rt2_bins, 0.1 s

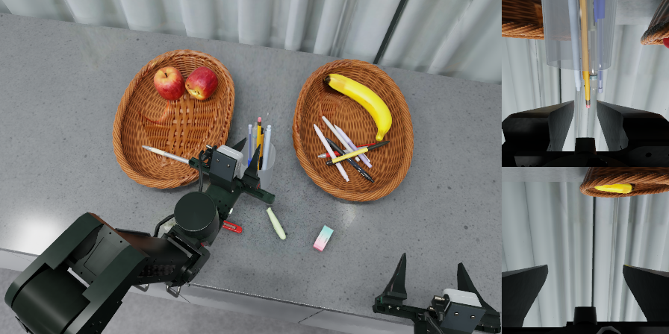R 245 -256 174, 100 -4 -6, 4 100 0, 84. L 429 53 145, 94 -34 2, 34 94 -5, 28. Camera 93 10 775, 42 5 -90, 14 -99 1

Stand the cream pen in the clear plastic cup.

0 128 128 128 128 128 128 0 127 133 129 140 134 120 167
